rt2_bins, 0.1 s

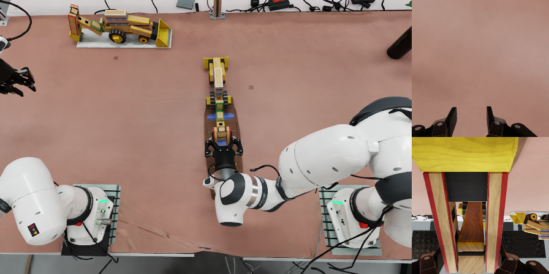R 264 -10 144, 94 6 -34, -5 100 2, 68. L 391 705 271, 0 0 -100, 42 -91 1, 44. Camera -49 27 1057, 31 3 -95, 0 -100 -3

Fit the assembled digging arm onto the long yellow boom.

0 130 128 126 128 132 128 176 128 128 128 128 128 128 127
